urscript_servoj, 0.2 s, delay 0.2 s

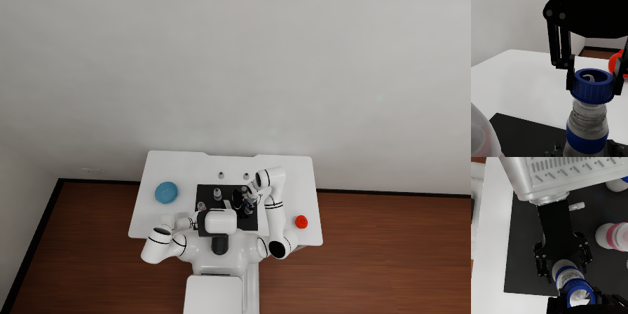R joints 116 82 -40 101 -18 13 -65, 274 -142 141, 0 1 -100, 99 14 0, 38. L joints -28 -123 159 50 -16 17 -13, 270 -133 47, 32 -82 -47, -93 -37 0, 61. Camera -120 -47 1480, 47 0 -88, 1 -100 1
servoj([2.0330, 1.4357, -0.7060, 1.7620, -0.3160, 0.2221, -1.1404]) # right
rq_move(99) # right
servoj([-0.4849, -2.1417, 2.7700, 0.8671, -0.2861, 0.3018, -0.2271]) # left
rq_move(4) # left

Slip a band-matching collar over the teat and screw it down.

servoj([2.0140, 1.4628, -0.7103, 1.7448, -0.3179, 0.2054, -1.1358]) # right
rq_move(255) # right
servoj([-0.5129, -2.1803, 2.7634, 0.8080, -0.2899, 0.3175, -0.2351]) # left
rq_move(222) # left
